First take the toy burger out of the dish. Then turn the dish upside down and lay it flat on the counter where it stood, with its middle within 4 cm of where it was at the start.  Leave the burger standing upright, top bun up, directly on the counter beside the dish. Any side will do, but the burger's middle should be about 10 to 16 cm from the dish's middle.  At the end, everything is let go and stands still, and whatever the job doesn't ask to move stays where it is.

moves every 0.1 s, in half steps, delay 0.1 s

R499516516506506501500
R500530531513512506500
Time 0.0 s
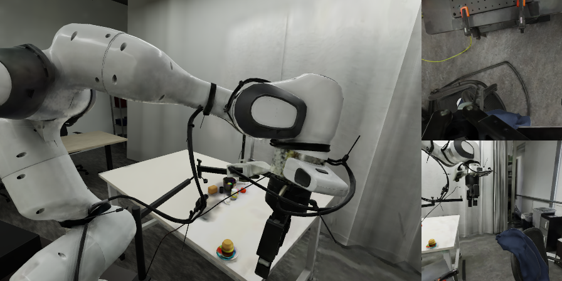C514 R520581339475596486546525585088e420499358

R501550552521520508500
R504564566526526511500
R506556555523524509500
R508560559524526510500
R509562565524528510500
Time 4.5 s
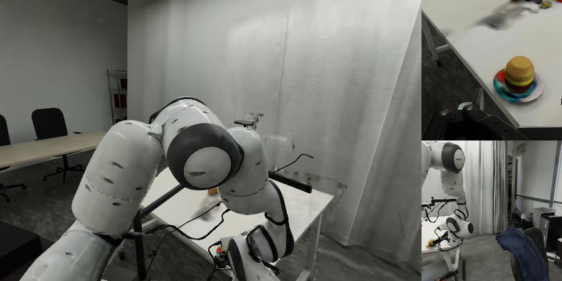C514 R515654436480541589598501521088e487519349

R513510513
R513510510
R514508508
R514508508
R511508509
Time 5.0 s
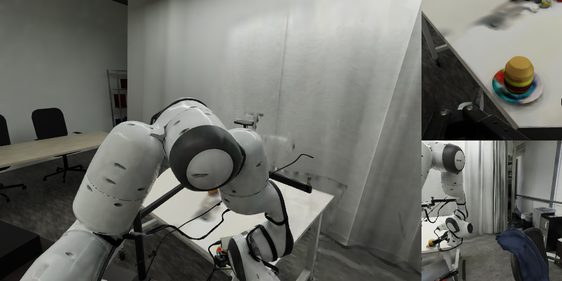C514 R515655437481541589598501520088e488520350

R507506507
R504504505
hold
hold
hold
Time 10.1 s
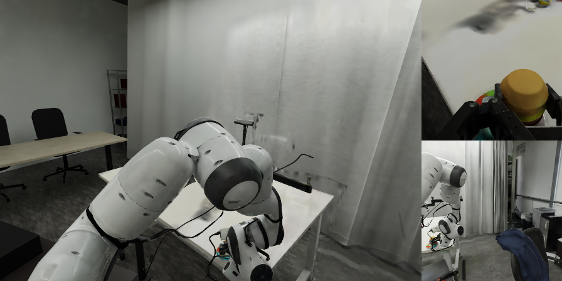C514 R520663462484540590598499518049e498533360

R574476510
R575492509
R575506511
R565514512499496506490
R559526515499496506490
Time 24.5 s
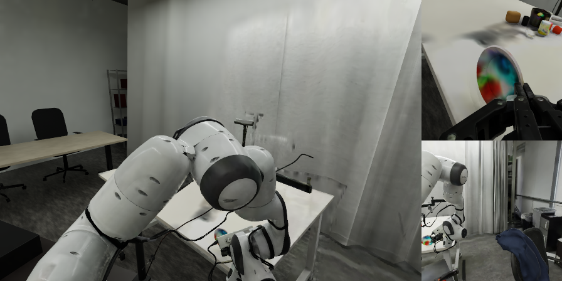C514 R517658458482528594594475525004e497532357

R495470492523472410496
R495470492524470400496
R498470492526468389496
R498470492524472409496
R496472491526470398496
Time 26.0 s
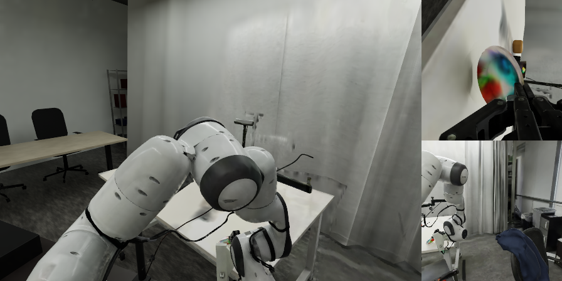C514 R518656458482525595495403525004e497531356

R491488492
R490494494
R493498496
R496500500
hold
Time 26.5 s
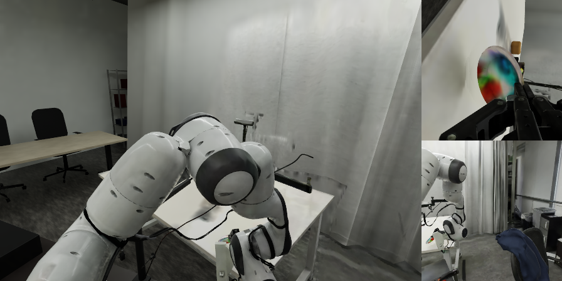C514 R517654457482526595494403525004e495529356

R501504503
R503504502
R503502502
R503502502
R503502502
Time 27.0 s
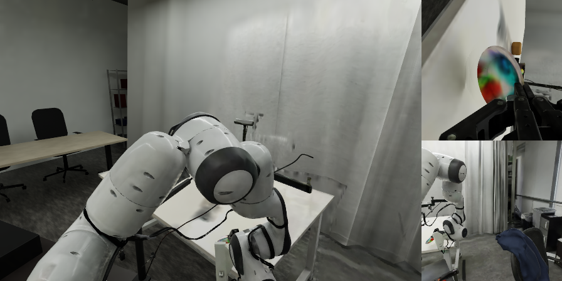C514 R516654457481526595495403526004e495529357

R503502502
R503502502
R503502502
R503510502
R503518502
R502524504
R502528504
R504526505
R504524505
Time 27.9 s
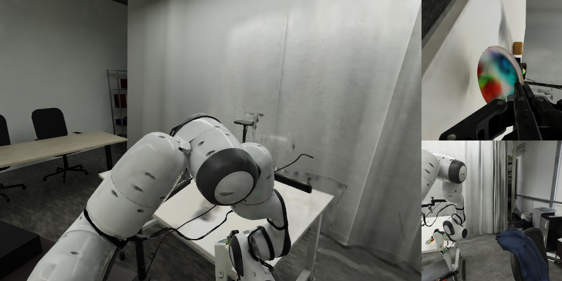C514 R516655456481526595496404526004e496530357

R506522506
R506518506
R506512506502498497514
R504506505502498497510
R503508502499498497523
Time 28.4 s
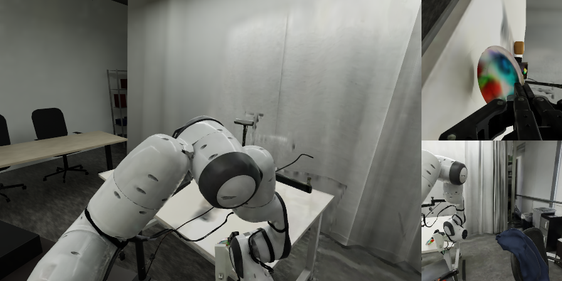C514 R516657457482526595497403526009e497531357

R503510499498498496514
R504514498493498496526
R503518495489498495516
R503526495485498493526
R502528497484498495518
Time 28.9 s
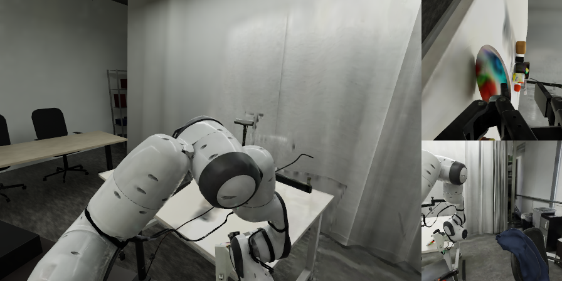C514 R517658456482528594496404528040e497531357

R504530498483498494518
R505532496483498494508
R507534493484500495507
R508534491486500496500
R508532486488500497500
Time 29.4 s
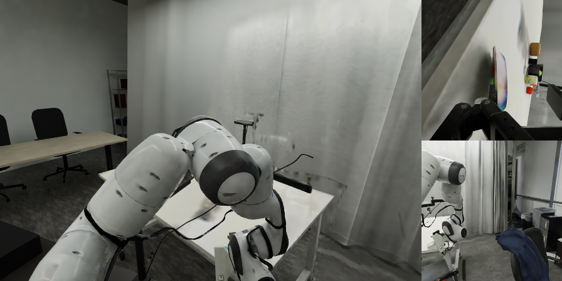C514 R516663455482536592494407535062e496531359

R511530483490500496500
R510524476492500497500
R512520470494500499500
R511516460
R509514451
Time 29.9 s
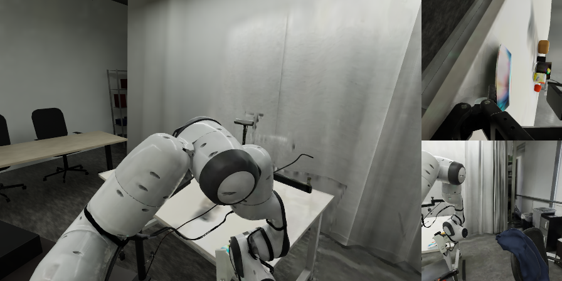C514 R518666451483540590494408539062e497531359

R508506437
R508500427
R520490414500502500511
R530484403500506500512
R525484419498506499509
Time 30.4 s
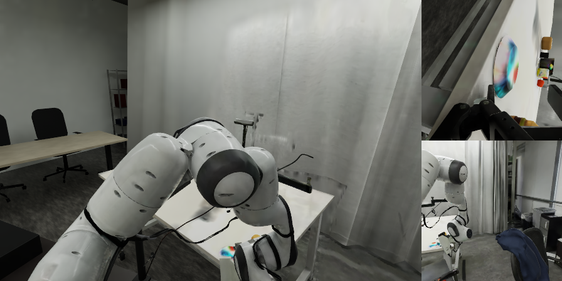C514 R522666443485540590494408540068e496530356

R530466422498508499512
R534444429500510500512
R531414439499506502515
R526390443499504502509
R507410458
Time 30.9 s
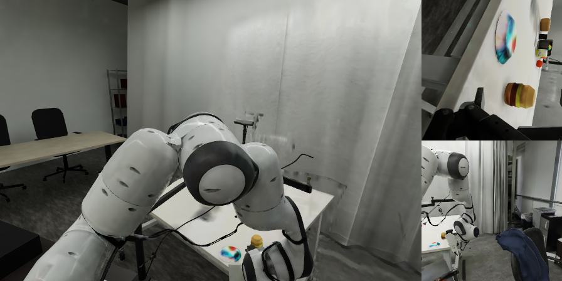C514 R533658430493540592497408539088e492525350

R492440471
R479472480
R473492486
R477502488
R481502488
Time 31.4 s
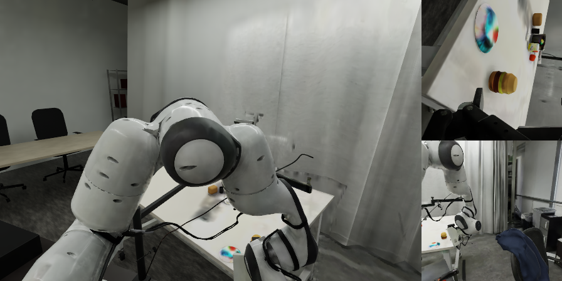C514 R534650427493540591497409540088e486518349

R487500490
R495496492
R498496496
R500496500
R500496504
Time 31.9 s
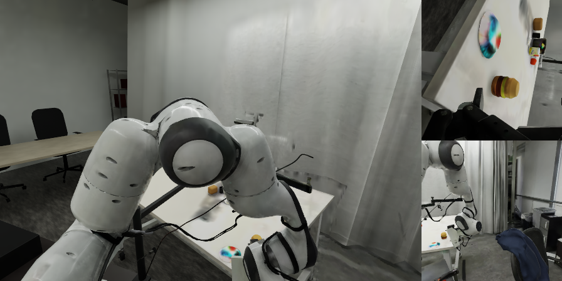C514 R532651426492541591497409540088e486518348

R500496504
hold
hold
hold
R501504498
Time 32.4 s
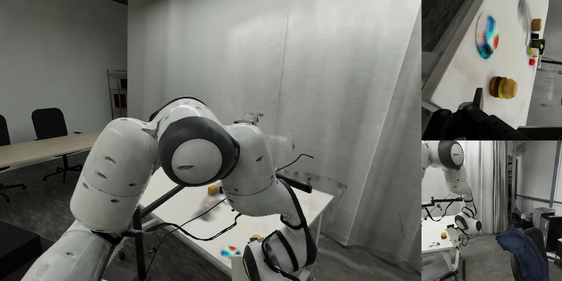C514 R532650426491540591497408540088e486518348

R501504498
hold
hold
hold
hold
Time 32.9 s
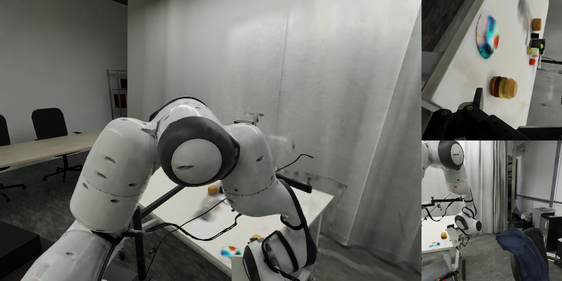C514 R532650426492540591497409540088e486518348

hold
hold
hold
hold
hold
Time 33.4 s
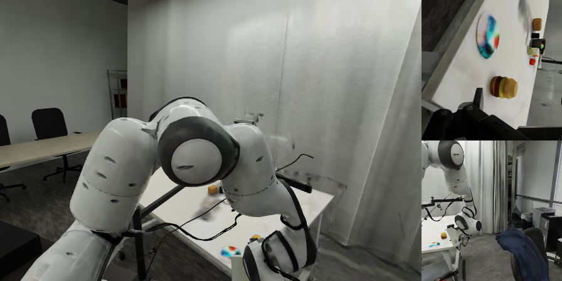C514 R532650426492541591497409540088e486518348

done
